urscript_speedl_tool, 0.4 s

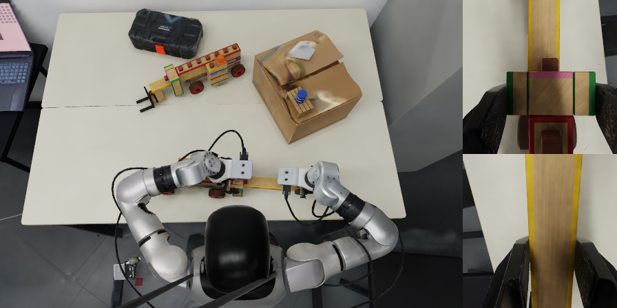R 184 954 220, -22 97 3, 9 -1 100, 31. L 8 917 231, 52 85 -5, -9 0 -100, 63. Camera 1034, -1 95 32, 100 1 0

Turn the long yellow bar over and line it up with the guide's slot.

speedl(in_tool([-0.002, 0.001, 0.000, 0.00, 0.00, -0.01]), a=5) # right
rq_move(255) # right
speedl(in_tool([0.000, 0.002, 0.001, 0.00, 0.00, 0.00]), a=5) # left
rq_move(184) # left
